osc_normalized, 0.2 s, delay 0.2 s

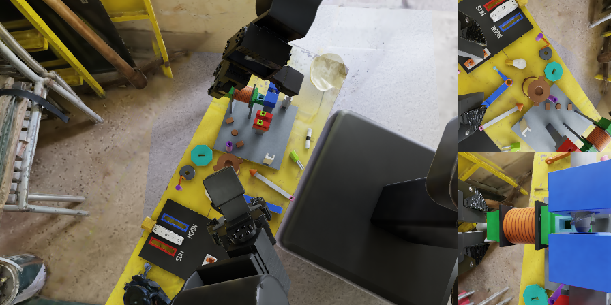R 486 -12 156, 39 5 -92, -14 99 0, 12. L 307 255 238, 23 -20 -95, -61 -79 2, 46. Camera 314 268 913, 9 -18 -98, -90 -44 0

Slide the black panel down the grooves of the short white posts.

[-0.022, -0.006, 0.051, 0.000, 0.009, 0.003, 0.37, 0.051, 0.052, -0.085, 0.005, 0.026, 0.069, -0.12]
